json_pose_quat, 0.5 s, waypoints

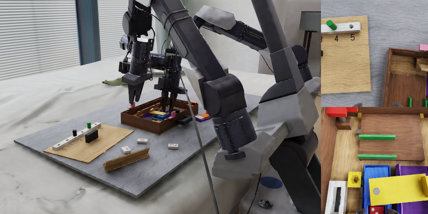R 342 25 57, 1 26 -97, 100 -2 0, 23. L 375 173 130, 18 2 -98, 12 -99 0, 29. Camera -256 941 436, 54 -78 -32, -82 -57 0
{"right": {"position": [0.342, 0.025, 0.057], "rotation": [0.090, -0.707, -0.696, -0.093], "gripper": 0.023}, "left": {"position": [0.375, 0.173, 0.130], "rotation": [0.006, -0.994, -0.059, -0.090], "gripper": 0.029}}

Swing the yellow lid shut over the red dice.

{"right": {"position": [0.341, 0.016, 0.087], "rotation": [0.090, -0.707, -0.696, -0.091], "gripper": 0.022}}
